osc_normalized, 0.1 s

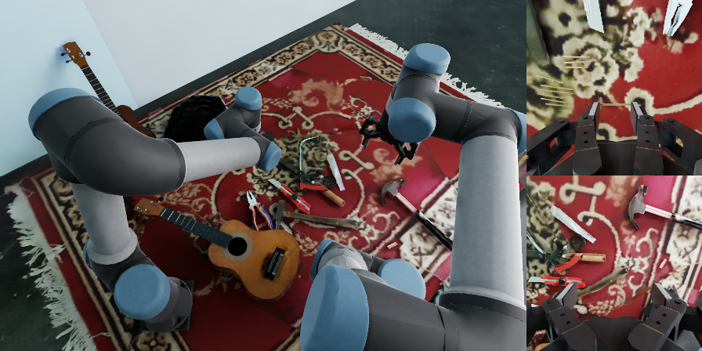R 324 -310 317, -4 -1 -100, -65 -76 3, 85. L 499 63 87, 3 5 -100, -61 79 2, 35. Camera -144 8 968, 53 0 -85, -2 -100 -2

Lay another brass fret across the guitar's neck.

[0.000, 0.000, 0.000, 0.000, 0.000, 0.000, -1.00, -0.156, 0.096, 0.028, 0.011, -0.011, 0.077, 0.99]
